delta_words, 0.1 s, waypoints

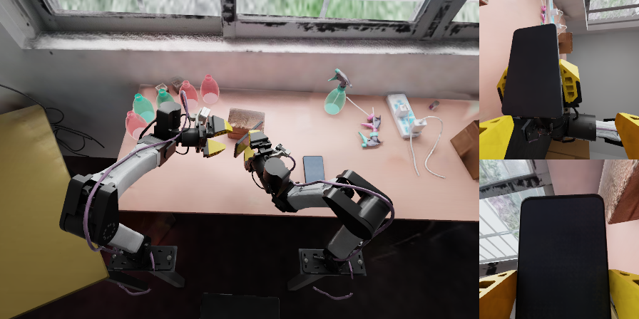R 47 752 514, -38 2 93, -12 99 -8, 79. L -32 693 484, 97 22 13, 23 -97 -2, 94. Camera 943, 2 86 51, 100 -2 0

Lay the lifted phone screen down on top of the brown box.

R left 2 up 37 away 3 tipaway 5 cw 1 tipleft 5 close 41 L right 0 tipleft 1
